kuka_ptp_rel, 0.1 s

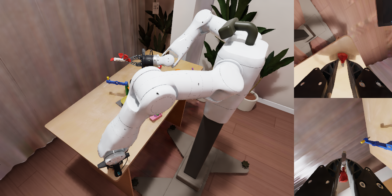R joints 7 -62 -41 -99 -125 -4 51, 582 28 278, 88 47 -6, -32 51 -80, 10. L joints -34 -34 111 -84 87 4 23, 301 523 23, 21 -9 -97, 50 87 3, 24. Camera -54 745 856, 41 -59 -69, -82 -57 0

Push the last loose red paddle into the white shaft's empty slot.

R: GRIP(0.0)
L: PTP_REL {A1 0.84, A2 0.16, A3 -0.67, A4 0.38, A5 0.00, A6 0.02, A7 -0.09}
L: GRIP(23.5)
